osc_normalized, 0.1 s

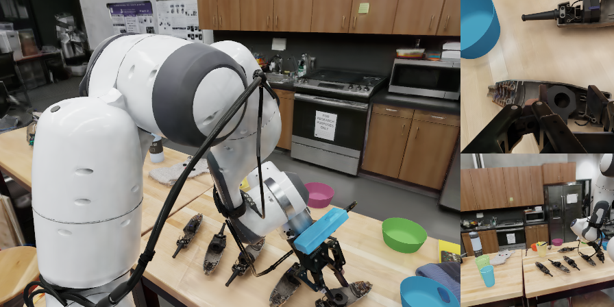R 434 -229 61, -9 -66 -75, -89 38 -23, 46. Camera -125 -305 676, 76 48 -43, 52 -85 -4

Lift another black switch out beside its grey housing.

[0.000, -0.010, -0.015, 0.000, 0.000, 0.000, -0.04]
